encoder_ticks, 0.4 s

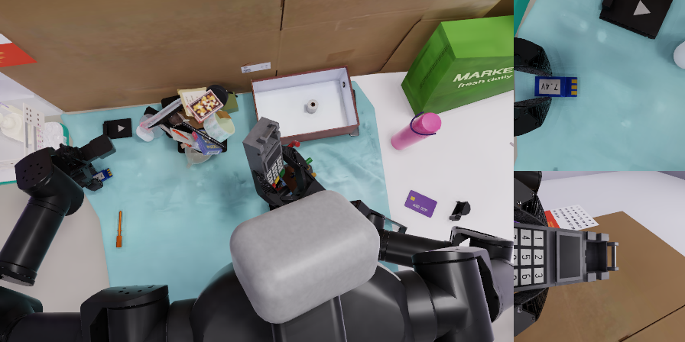R joints -2 -47 68 -115 -21 -49 -19, 289 11 329, 68 62 39, 73 -62 -29, 72. L joints -10 70 -31 -97 -7 39 -63, 350 496 19, 0 0 -100, -92 -39 0, 28. Camera 139 44 1116, 16 -2 -99, -12 -99 0
2030,1518,2827,736,1807,1490,1834,72,1938,2841,1698,944,1964,2496,1336,28

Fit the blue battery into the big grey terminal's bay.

2021,1521,2816,742,1834,1494,1833,31,1948,2866,1711,910,1983,2516,1333,0
